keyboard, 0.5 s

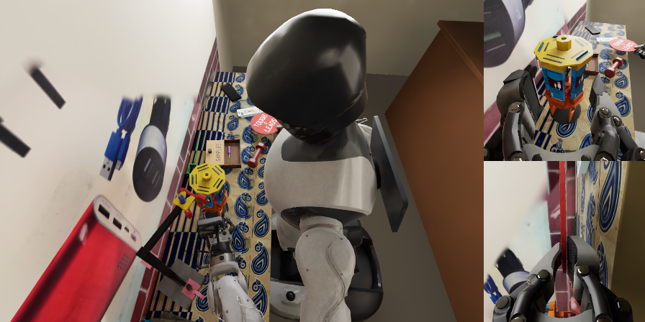R 196 990 919, -88 5 47, 4 100 -3, 5. L -89 729 313, -23 5 97, 97 0 23, 57. Camera 1055, 0 82 57, 100 0 0

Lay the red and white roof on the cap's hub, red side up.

R> a50 r64 s53 k1 q16 j1 x5
